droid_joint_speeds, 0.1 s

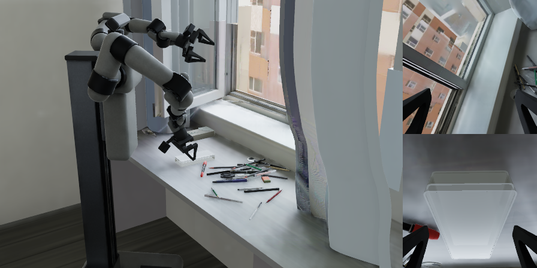R joints -65 8 -108 -106 -67 -5 -56, 239 122 37, 28 19 -94, -55 83 0, 90. L joints -140 99 -113 -144 70 34 12, 316 175 474, 93 -14 -34, -34 -70 -63, 89. Camera 469 -1758 822, -9 94 -34, 100 9 0

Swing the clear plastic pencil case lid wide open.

[0.01, 0.00, -0.01, -0.01, 0.00, 0.01, -0.01, 0.00, 0.00, 0.00, 0.00, 0.00, 0.00, 0.00, 0.00, 0.01]
